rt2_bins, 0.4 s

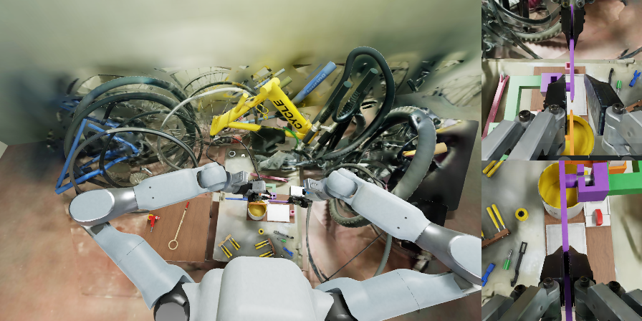R 376 -151 213, 2 47 -88, 100 -2 1, 5. L 377 -64 279, 2 -74 -68, -100 0 -2, 17. Camera 79 34 1187, 46 3 -89, 5 -100 -1

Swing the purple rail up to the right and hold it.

0 128 130 136 120 129 128 246 128 128 128 128 128 128 212
